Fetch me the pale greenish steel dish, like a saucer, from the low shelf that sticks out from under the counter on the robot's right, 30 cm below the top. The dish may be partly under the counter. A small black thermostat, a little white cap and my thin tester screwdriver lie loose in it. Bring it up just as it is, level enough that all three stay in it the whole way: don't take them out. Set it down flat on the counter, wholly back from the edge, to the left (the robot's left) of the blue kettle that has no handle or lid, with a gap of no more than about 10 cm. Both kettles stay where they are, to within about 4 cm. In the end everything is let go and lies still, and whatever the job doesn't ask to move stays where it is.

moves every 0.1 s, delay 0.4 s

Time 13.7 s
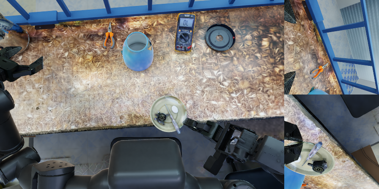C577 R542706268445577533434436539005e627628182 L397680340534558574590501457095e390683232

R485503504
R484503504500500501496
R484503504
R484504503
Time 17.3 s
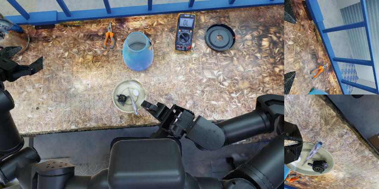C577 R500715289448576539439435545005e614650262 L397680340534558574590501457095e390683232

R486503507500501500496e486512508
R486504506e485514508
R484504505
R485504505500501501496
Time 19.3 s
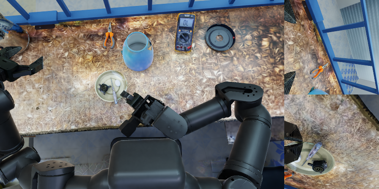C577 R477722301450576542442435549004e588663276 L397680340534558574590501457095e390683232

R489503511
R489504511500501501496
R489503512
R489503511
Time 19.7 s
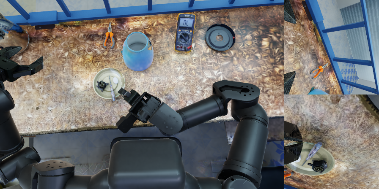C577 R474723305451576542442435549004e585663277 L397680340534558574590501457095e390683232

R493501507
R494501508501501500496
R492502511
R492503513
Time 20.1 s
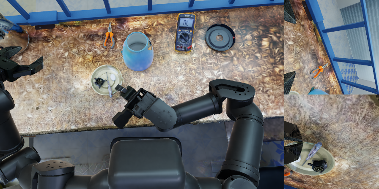C577 R471725309451576542443435550004e582664278 L397680340534558574590501457095e390683232

R492503514501501501496
R493503514
R492503513
R492502513500501500496
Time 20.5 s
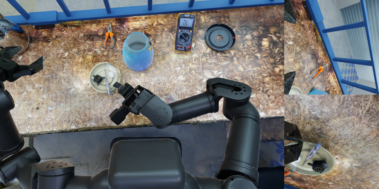C577 R468726313452576543443435550004e579665279 L397680340534558574590501457095e390683232

R492502513
R494501508
R495503508
R494505509500501501496
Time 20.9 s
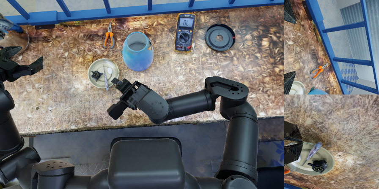C577 R466727318452576544444435551004e577665279 L397680340534558574590501457095e390683232

R494506510
R494506509
R495505508
R496504508
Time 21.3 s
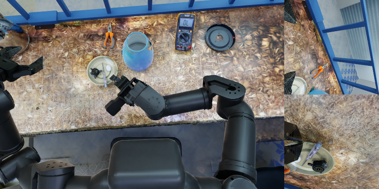C577 R464729322452576544444435552004e575666280 L397680340534558574590501457095e390683232

R495503507
R495503506501501500496
R496503505
R496503505
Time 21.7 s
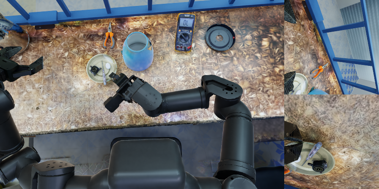C577 R463731326453576544445435552004e573667280 L397680340534558574590501457095e390683232

R497503505
R497502503
R496502503
R496502503
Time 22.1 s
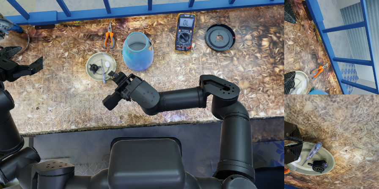C577 R462732328453576545445435553004e571667280 L397680340534558574590501457095e390683232

R497501502
R498501501
R498502500
R498502500e499507497
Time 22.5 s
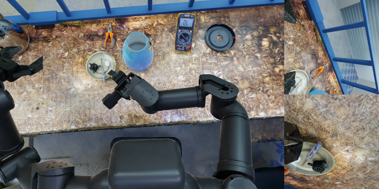C577 R461734330453576545445435553004e570667280 L397680340534558574590501457095e390683232

R498502500e499507496
R499504499
R499503500
R499502500
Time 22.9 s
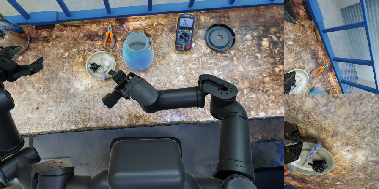C577 R461734330453576546445435552004e570668280 L397680340534558574590501457095e390683232

R499502501
R498502500
R499503500
R498503500
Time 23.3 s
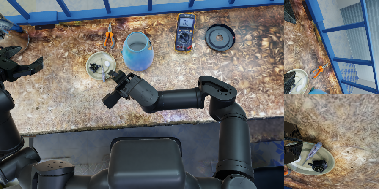C577 R461735330453576545445435553004e570669279 L397680340534558574590501457095e390683232

R499503500
R499503499
R499503499
R499503499
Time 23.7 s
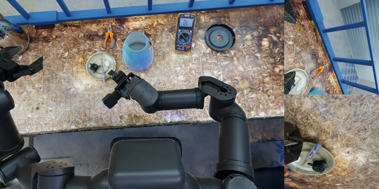C577 R461736330453576545446435553004e570670279 L397680340534558574590501457095e390683232

R500503498
R500503498
R500502498
R500502498
R500502498
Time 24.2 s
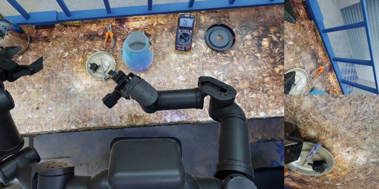C577 R460736331453575546446434552004e569670279 L397680340534558574590501457095e390683232

R500502499
R500502499
R500502499499500500515
R501502499499500500515
R501501499500501500512
R501501500500501500505
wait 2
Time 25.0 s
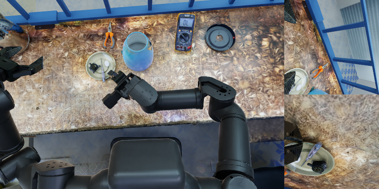C577 R460737330453575546446434552009e569670278 L397680340534558574590501457095e390683232

hold
R505496496
R508491493
R512480490500500500505
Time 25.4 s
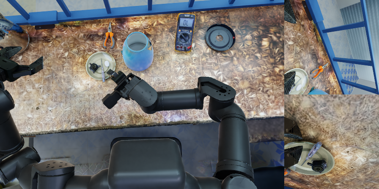C577 R460736331453575546446434552016e570670278 L397680340534558574590501457095e390683232

R513471491501500501505
R515459489502500501519
R519451488502501501517
R517447488503500502525
R517450489503500501518
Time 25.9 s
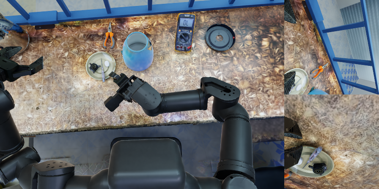C577 R464733326453577544445436554019e573669278 L397680340534558574590501457095e390683232

R513460492502500501518
R508468496502500502511
R504481501502501501506
R501489503
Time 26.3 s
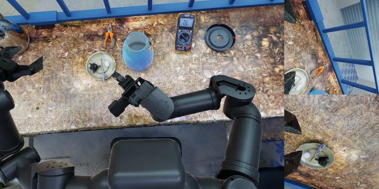C577 R471718318454577544445436554042e581663279 L397680340534558574590501457095e390683232

R499493503
R498494502
R499494503
R498494503
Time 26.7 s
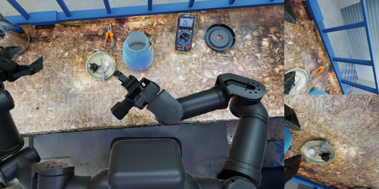C577 R475710316454577545445436553055e585658280 L397680340534558574590501457095e390683232

R499495503
R499496502
R499498501
hold
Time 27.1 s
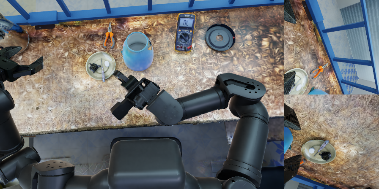C577 R475709316454576545445435553055e584658280 L397680340534558574590501457095e390683232

hold
hold
hold
hold
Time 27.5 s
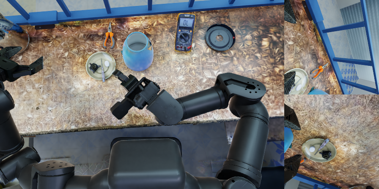C577 R474708316453576546446435553055e584658280 L397680340534558574590501457095e390683232

hold
hold
hold
hold
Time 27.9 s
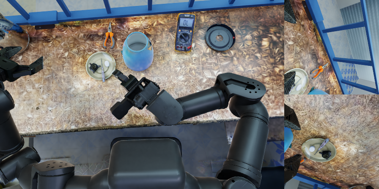C577 R474708316453576546446435553055e584658280 L397680340534558574590501457095e390683232

hold
hold
hold
hold
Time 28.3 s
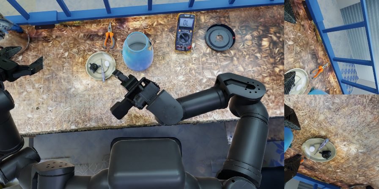C577 R474708316453576546446435553055e584658280 L397680340534558574590501457095e390683232

hold
hold
hold
hold
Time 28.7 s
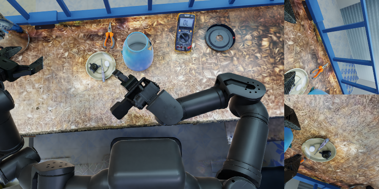C577 R474708316453576546446435553055e584658280 L397680340534558574590501457095e390683232

done
